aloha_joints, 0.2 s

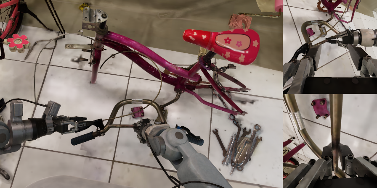R joints -58 68 -17 97 135 20 45, 357 60 129, 30 49 -82, -89 -16 -43, 11. L joints 109 -24 -36 -111 -80 23 27, 307 209 294, 42 -74 -53, -31 -67 68, 52. Camera 109 -14 1196, 34 6 -94, 18 -98 0
[1.903, -0.414, -0.633, -1.932, -1.393, 0.396, 0.473, 0.51, -1.019, 1.190, -0.296, 1.686, 2.354, 0.342, 0.779, 0.11]

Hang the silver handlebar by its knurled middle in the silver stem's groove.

[1.904, -0.410, -0.633, -1.934, -1.396, 0.392, 0.472, 0.50, -1.097, 1.121, -0.293, 1.783, 2.343, 0.281, 0.680, 0.00]
